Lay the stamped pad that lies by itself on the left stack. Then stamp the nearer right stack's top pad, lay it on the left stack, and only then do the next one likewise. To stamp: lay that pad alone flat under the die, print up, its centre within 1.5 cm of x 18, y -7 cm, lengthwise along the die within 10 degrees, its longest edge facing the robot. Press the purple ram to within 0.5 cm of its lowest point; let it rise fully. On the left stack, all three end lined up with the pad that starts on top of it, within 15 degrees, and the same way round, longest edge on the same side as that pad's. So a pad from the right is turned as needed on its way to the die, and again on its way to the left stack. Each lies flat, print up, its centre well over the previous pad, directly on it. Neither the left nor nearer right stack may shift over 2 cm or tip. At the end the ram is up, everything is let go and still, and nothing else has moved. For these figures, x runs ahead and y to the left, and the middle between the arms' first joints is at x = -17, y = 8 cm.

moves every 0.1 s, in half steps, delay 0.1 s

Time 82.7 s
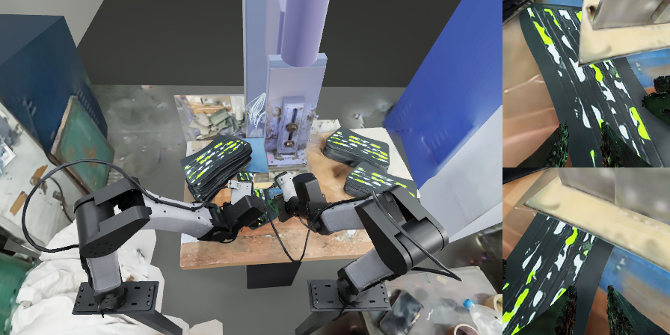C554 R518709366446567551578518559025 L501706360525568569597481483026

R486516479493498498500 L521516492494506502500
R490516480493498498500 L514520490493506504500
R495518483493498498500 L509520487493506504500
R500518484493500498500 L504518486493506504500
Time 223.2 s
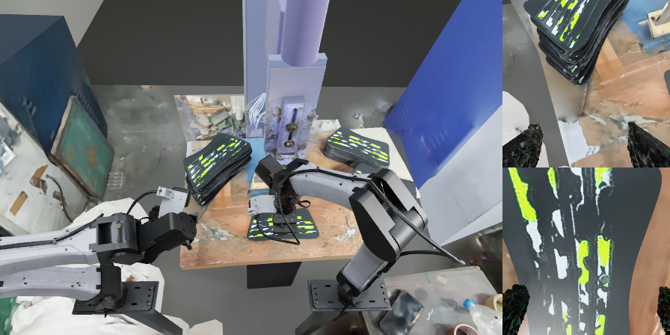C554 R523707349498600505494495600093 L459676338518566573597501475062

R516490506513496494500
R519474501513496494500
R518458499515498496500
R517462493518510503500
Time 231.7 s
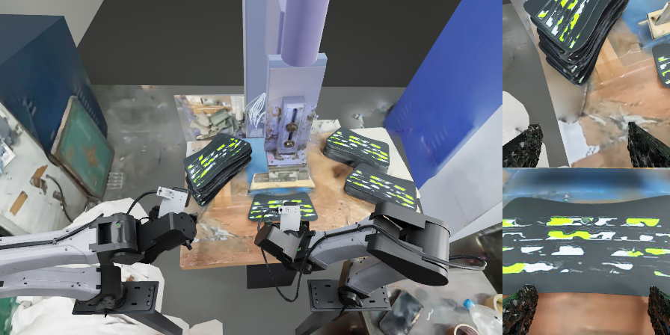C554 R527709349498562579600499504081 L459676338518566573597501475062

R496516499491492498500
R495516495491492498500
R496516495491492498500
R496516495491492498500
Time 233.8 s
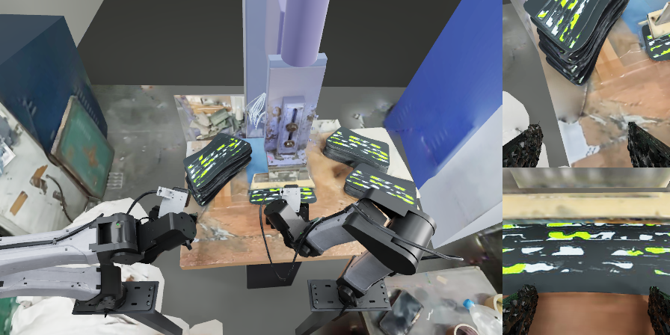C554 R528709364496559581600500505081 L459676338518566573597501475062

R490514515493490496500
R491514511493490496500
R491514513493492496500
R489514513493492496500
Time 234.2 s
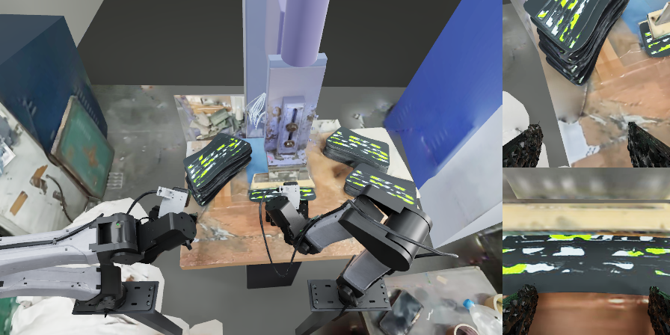C554 R528709366495558581600500506081 L459676338518566573597501475062

R490514515491492496500
R491514511491492496500
R491514505491492496500
R492514500491492496500
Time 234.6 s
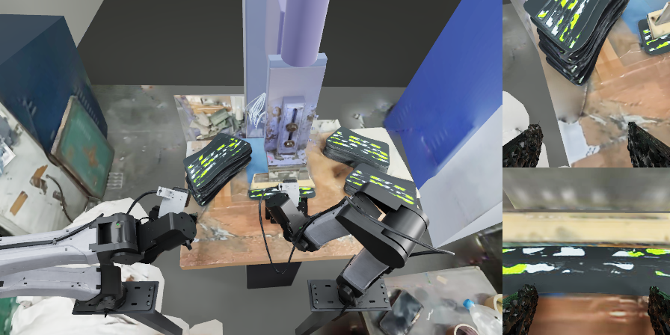C554 R527709368495558581600499506081 L459676338518566573597501475062

R492514500491492496500
R492514500491492496500
R492514500491494496500
R492514500491494496500
R492514500491494496500
R490514503491494496500
R491512505491494496500
R491512505491494496500
R491512505491492496500
R495510497491494496500
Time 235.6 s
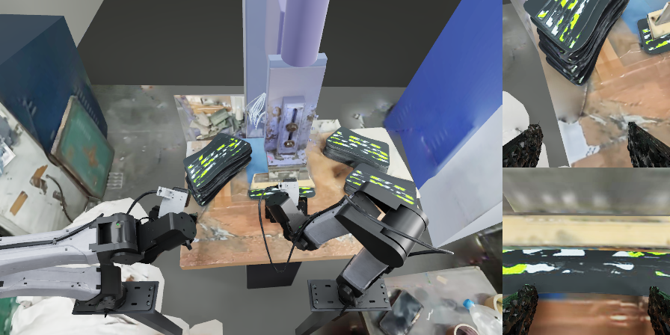C554 R527709369495558581600499507081 L459676338518566573597501475062

R495506491491494496500
R500498477493494496500
R501490466493494498500
R505476457493494498483
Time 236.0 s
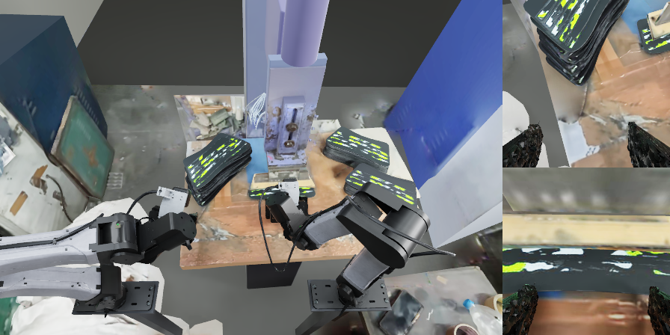C554 R528709368496559580600498507081 L459676338518566573597501475062

R502462456496496499483
R501450460498496499476
R504450462499496496485
R507452467500486485488
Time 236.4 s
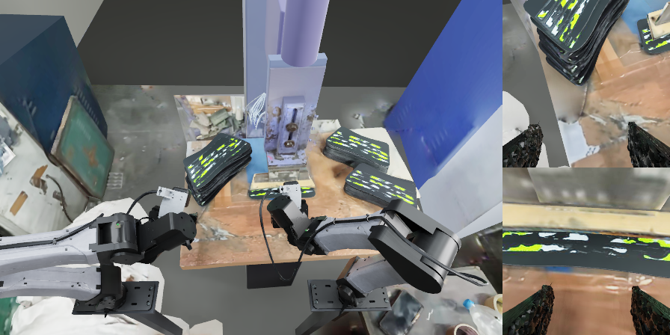C554 R528704362492561579599497512054 L459676338518566573597501475062

R507450471502476477495
R506448476504468470493
R501446475505460465500
R497448476504456463494
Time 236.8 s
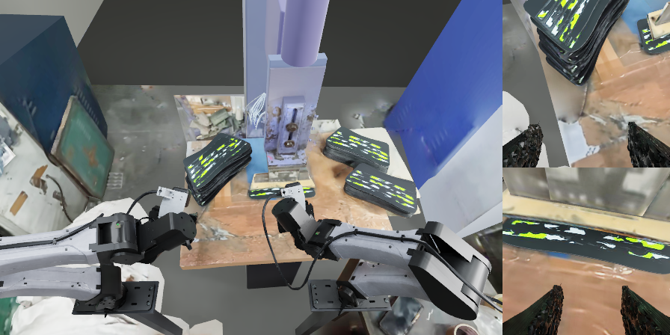C554 R531697356491561579596485523042 L459676338518566573597501475062

R493446475504452463500
R489444476505450465494
R487442477505448465495
R486444481505446465493
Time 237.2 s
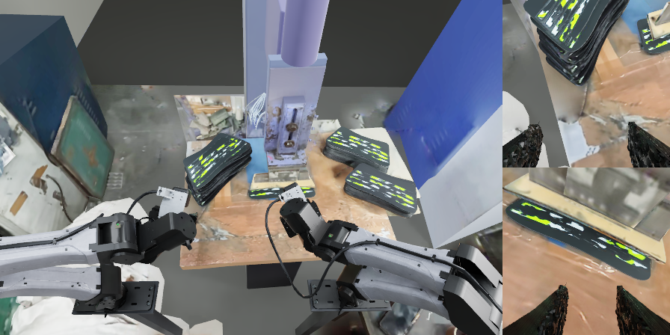C554 R532691353486562577586468541035 L459676338518566573597501475062

R489444482503446466495
R489442484503446466494
R492440488504448468495
R490438493506448469493
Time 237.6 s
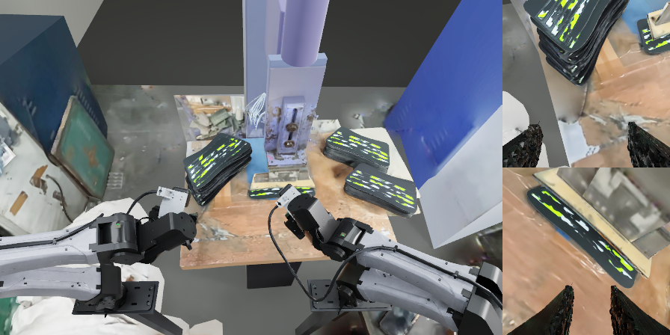C554 R533687351481564574569455556028 L459676338518566573597501475062

R491438496506448469495
R491434505506446469494
R490428509507444471500
R488424518507444471493
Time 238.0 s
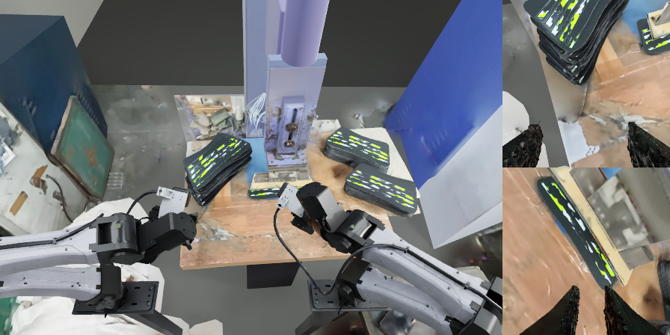C554 R534680352479568570548445568020 L459676338518566573597501475062

R485426521505442472495
R483428528505440472494
R483432530504438470500
R482434532507438471495
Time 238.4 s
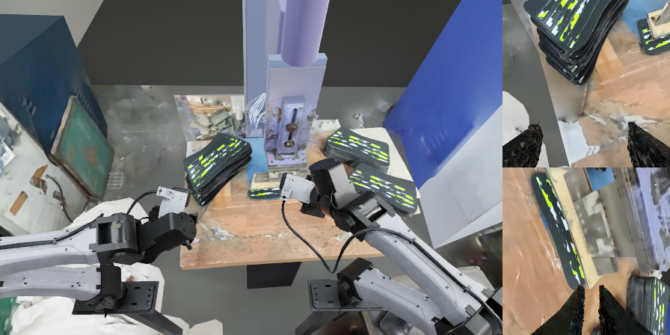C554 R536671358476572565520438576012 L459676338518566573597501475062

R481434534507438473500
R482442538507438473500
R482444540510438475500
R480456541508444477492
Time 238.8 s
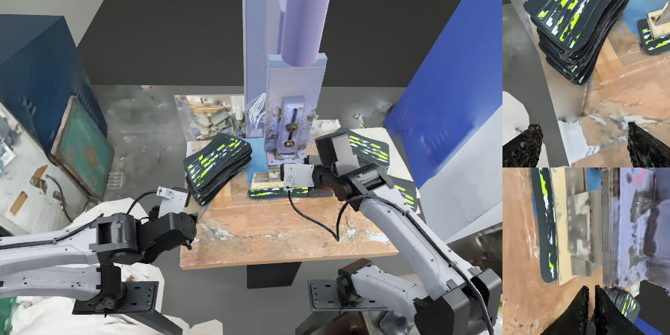C554 R537665366475577558491438578008 L459676338518566573597501475062

R481464534507450481492
R480468526507460488500
R481474522507470496500
R481476520507480502500
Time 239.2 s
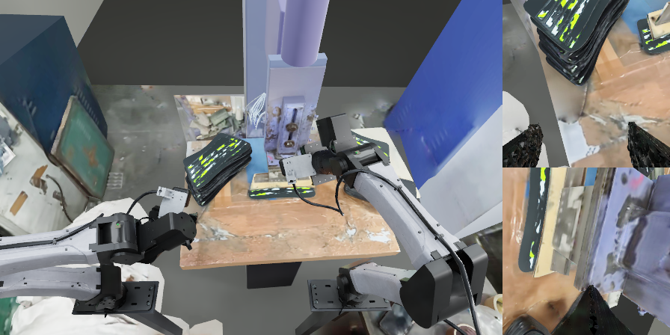C554 R537665371474580554471440575000 L459676338518566573597501475062

R481476520506486507500
R480472524507488509500
R478468527509490510500
R479466529510492512500
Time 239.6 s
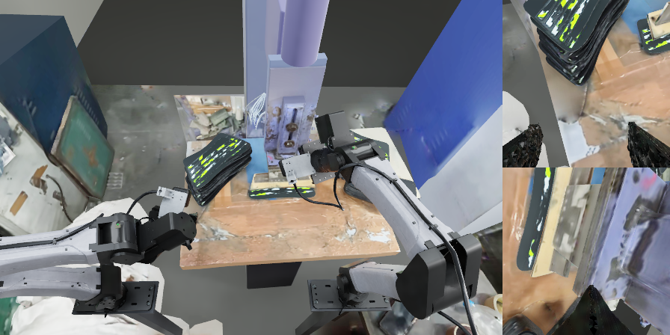C554 R537667373474582551468443575000 L459676338518566573597501475062

R478466531511492511500
R479462531511492511500
R478458527514492513500
R479460522514492513500
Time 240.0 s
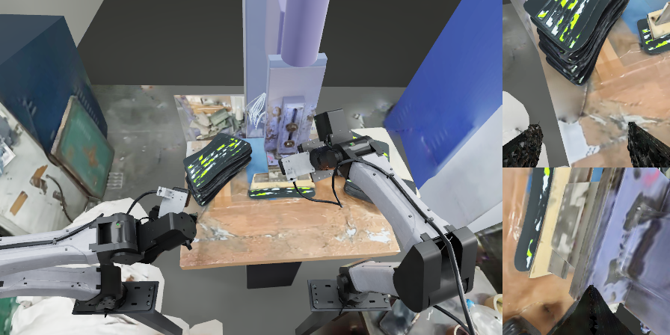C554 R537668374475583550467444576000 L459676338518566573597501475062

R478460519514492513500
R480460518511492511500
R480462516511492511500
R480462516511492511500
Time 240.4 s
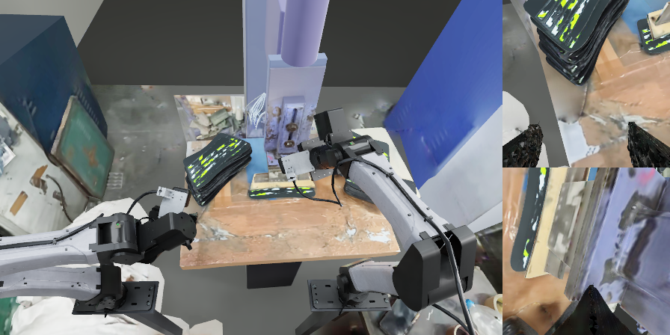C554 R536668375474582551467443575000 L459676338518566573597501475062

R480462516511494511500
R480462516511494511500
R481462516511494511500
R481462516511492511500
R481462516511492511500
R480462516511492511500
R480462516511494511500
R480462516511494511500
R480462516511494511500
R480462516511494511500
R480462516511494511500
R480462516511494511500
R480462516511494511500
R483466513510494512500
R486476510507494509500
R493488504504496505500
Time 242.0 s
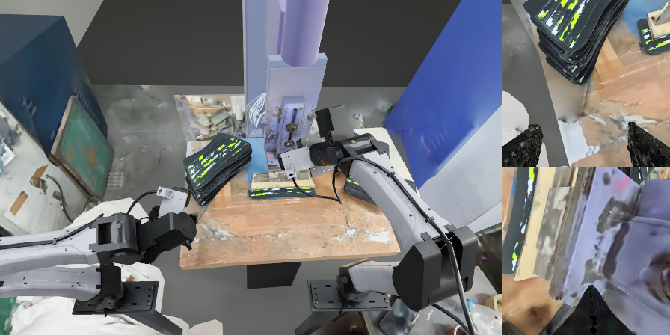C554 R534664377470579553468439572000 L459676338518566573597501475062

R497492503
R499494502
R501494502
R501494502
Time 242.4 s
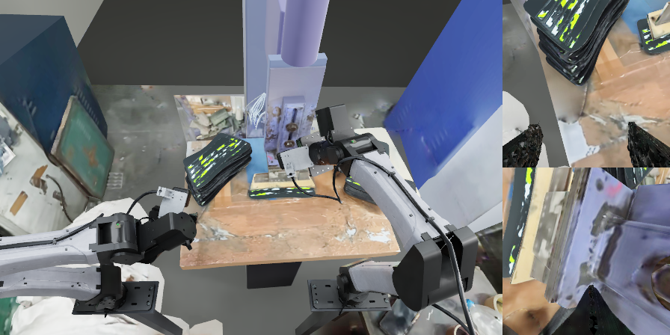C554 R534664377469579553468438572000 L459676338518566573597501475062

R501510502
R501526502
R501542502
R501558498
R500560500
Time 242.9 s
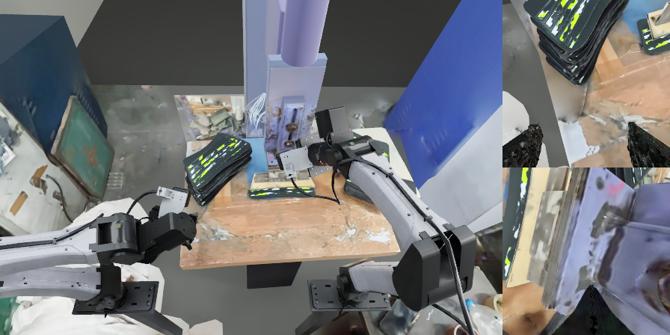C554 R534667377468578554468438571000 L459676338518566573597501475062

R497556505
R497562503
R499572496491500496500
R498572499491500496500
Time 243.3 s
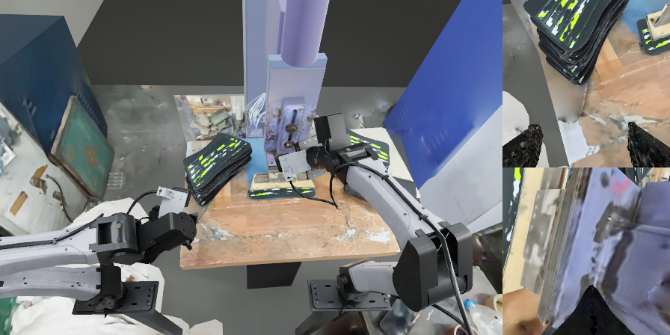C554 R533670379467575557469434569000 L459676338518566573597501475062

R498564501491500496500
R497564503491500496500
R497562505493502496500
R496562507493502498500
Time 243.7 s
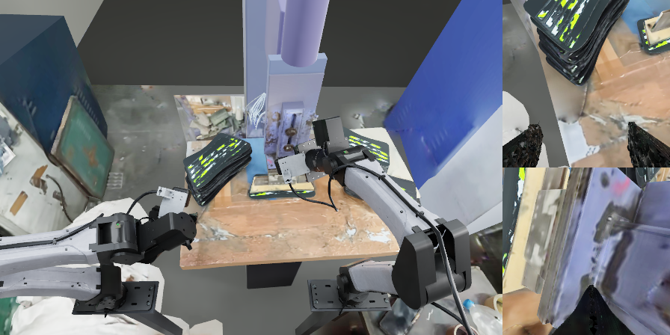C554 R533673379468576556469435570000 L459676338518566573597501475062

R495558512
R494556514
R494552514
R494546514
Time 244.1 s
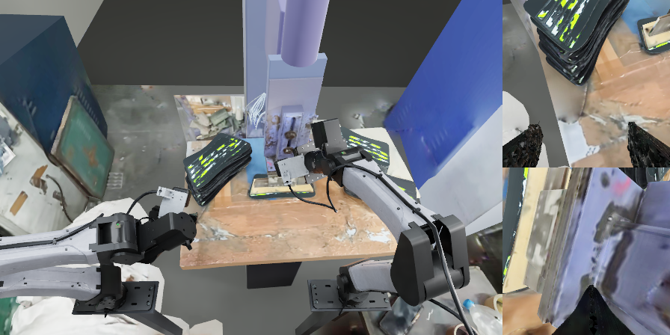C554 R533675379468577555468437571000 L459676338518566573597501475062

R493540512
R493542512
R493542512
R493542512
R493542512
R493542512
R493542512
R492546515
R490552517
R490552517
R489558520
R487562522
R489564522
R487562522
R487562522
R489562522
R489562522
R487562522
R487562522
R487562522
R487562522
R489538520 L525514514503504497500
R490516517 L547526528505506495500
R490496517 L566538538507508494500
R493478512 L576542541508510492500
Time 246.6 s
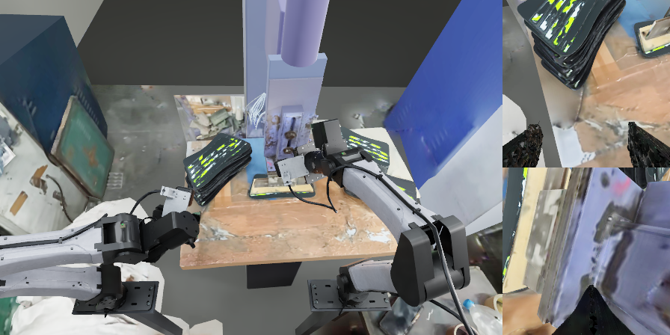C554 R533675379468577555468437571000 L462678340519564574597501475062

R496462507 L586538540509514487500
R497458505 L586526540510514483500
R501454498 L588526542509516481500
R506452490 L589526544509516481500
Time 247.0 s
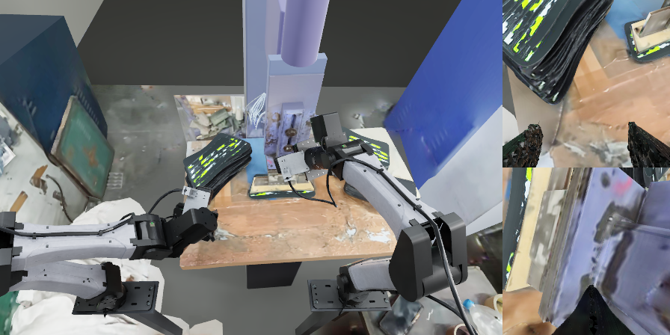C554 R533672379469579552468440573000 L474687347523562575596500471062

R509456487 L582526540510514483500
R515464471504500501514 L585524537510514483500
R519474457502500499509 L591522537510514483500
R525482447498500499506 L591518537510514483500
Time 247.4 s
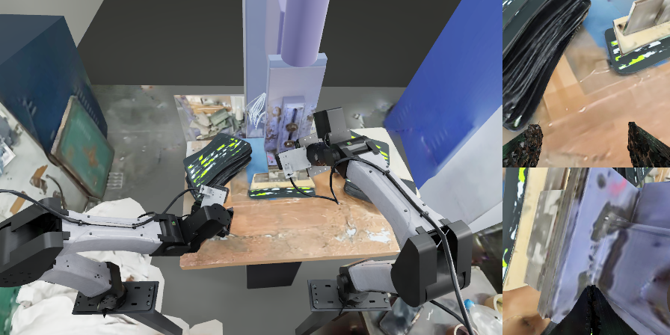C554 R533666378468577555468437571007 L482694352527560576594499467062

R533492433496502499511 L599510541511514480500
R539508416491502498512 L606500545512514476500
R539520410487502499507 L604496544512512476500
R536538411480510510511 L596504548512514476500
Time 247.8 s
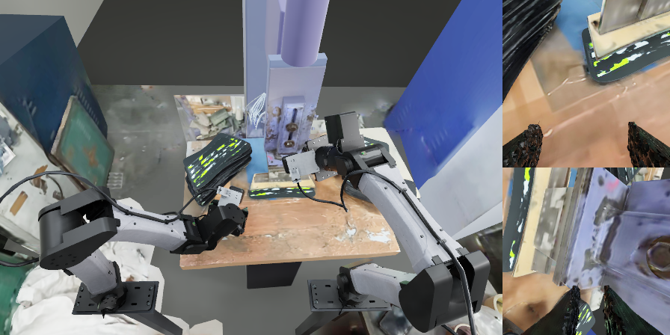C554 R538660370468574559471433568020 L495701357533557576593497462062

R531552419475520522510 L591508551512516476500
R526568430467528532515 L568512558511514478500
R521572440466534536510 L550510561511512480500
R513570459468536540508 L537494544510510483500
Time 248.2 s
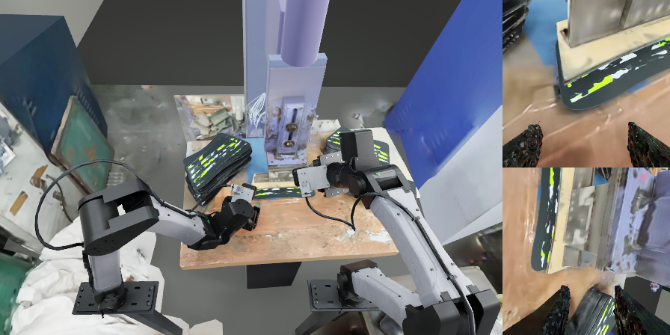C554 R543666362466575557486436576039 L502708365537553576591493460062

R508566471468536542500 L534484526508510485500
R508558485473538545505 L534476511507510488500
R507554494477538546500 L531480508506510490500
R503554497479538545500 L527484507504508491500
